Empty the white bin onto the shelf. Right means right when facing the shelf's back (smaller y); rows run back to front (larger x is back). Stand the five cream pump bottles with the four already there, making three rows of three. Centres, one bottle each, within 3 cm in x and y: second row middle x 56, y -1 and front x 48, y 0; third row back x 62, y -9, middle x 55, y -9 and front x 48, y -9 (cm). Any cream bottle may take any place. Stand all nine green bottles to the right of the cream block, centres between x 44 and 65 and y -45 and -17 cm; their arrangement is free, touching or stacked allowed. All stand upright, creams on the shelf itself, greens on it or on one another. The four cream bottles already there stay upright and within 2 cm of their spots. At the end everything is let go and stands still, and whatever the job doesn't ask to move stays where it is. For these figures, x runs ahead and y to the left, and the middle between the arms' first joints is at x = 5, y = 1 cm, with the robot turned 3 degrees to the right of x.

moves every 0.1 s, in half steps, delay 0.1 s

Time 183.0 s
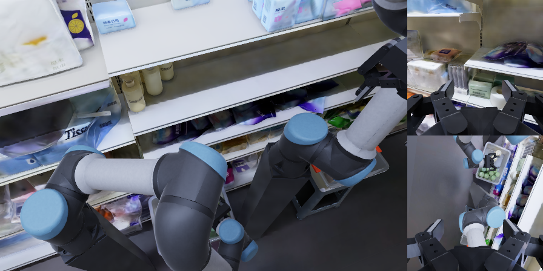C559 R567586309499599510443491582085 L490785337445528579582500557070

L403732405502544500500
L385714439502544500500
L378690474502544502500
L378660505502540502500
L391630531502536500500
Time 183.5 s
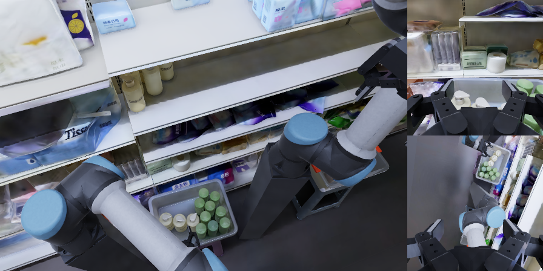C559 R567586309499599510443491582085 L465833324476526593597500525070

L410600545500532500500
L431574552500526500500
L452550546500520500500
L472528533502512500500
L488510515
